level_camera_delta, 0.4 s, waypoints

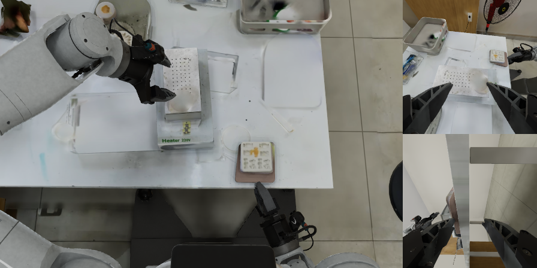R 148 1060 133, -37 -1 93, -1 100 0, 59. L -73 822 349, 57 82 9, 15 0 -99, 69. Camera 1042, 0 97 26, 100 0 0

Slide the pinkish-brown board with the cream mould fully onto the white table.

R501501479499500499501 L500500500500500500501
